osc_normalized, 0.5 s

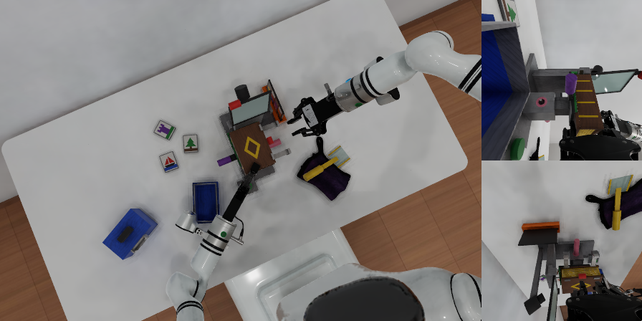R 381 -123 200, 4 64 -77, -100 6 0, 23. L 339 1 125, 58 -82 0, -1 -1 100, 40. Camera 275 76 1087, 10 -6 -99, -44 -90 1

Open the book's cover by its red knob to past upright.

[0.002, 0.046, -0.067, 0.000, 0.000, 0.000, 0.54, 0.001, -0.004, 0.007, -0.010, -0.005, 0.004, -0.95]
